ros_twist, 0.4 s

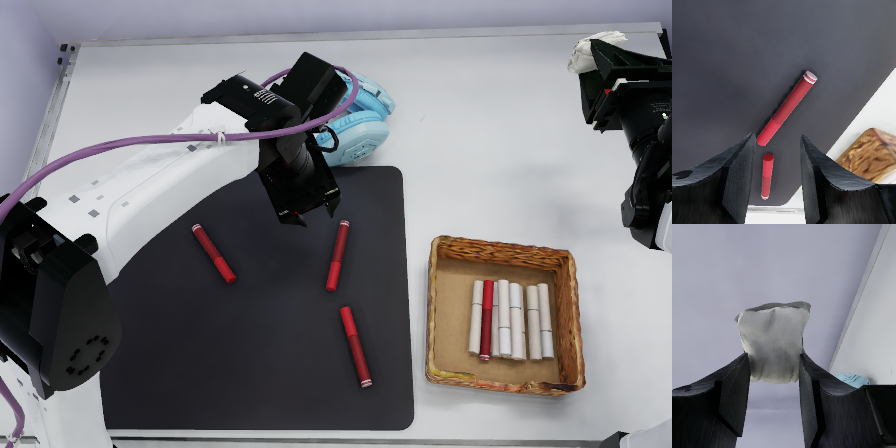R 507 -323 216, 100 2 -6, -6 0 -100, 37. L 350 49 92, 25 -6 -97, 37 -92 15, 34. Camera 10 -17 737, 44 5 -89, 2 -100 -4

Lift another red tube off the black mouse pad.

right_twist: {linear: {x: 0.000, y: 0.000, z: 0.000}, angular: {x: 0.00, y: 0.00, z: 0.00}}
right_gripper: {position: 0.000}
left_twist: {linear: {x: -0.035, y: 0.254, z: -0.087}, angular: {x: 0.21, y: 0.22, z: 0.45}}
left_gripper: {position: 0.034}
